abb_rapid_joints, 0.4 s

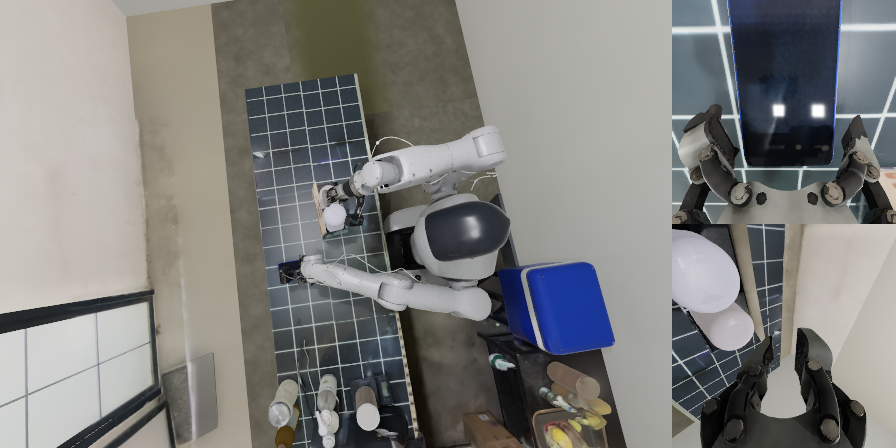R joints -73 92 96 -101 3 -43 2, 460 -199 384, 68 5 -73, 73 6 68, 23. L joints 155 106 -108 -32 -85 22 -52, 628 34 36, 33 0 -94, 1 -100 0, 117. Camera 449 17 1332, -1 -13 -99, -99 15 -1
T_ROB_R: MoveAbsJ [-72.6,92.3,95.6,-101.4,3.2,-43.2,2.2], vmax, fine, tool0;
T_ROB_R: g_MoveTo 23.5;
T_ROB_L: MoveAbsJ [155.4,106.0,-108.4,-32.3,-85.1,22.3,-51.7], vmax, fine, tool0;
T_ROB_L: g_MoveTo 116.5;

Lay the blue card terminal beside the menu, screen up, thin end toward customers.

T_ROB_R: g_MoveTo 24.0;
T_ROB_L: MoveAbsJ [155.9,106.6,-108.1,-31.6,-84.8,22.1,-52.4], vmax, fine, tool0;
T_ROB_L: g_MoveTo 120.6;
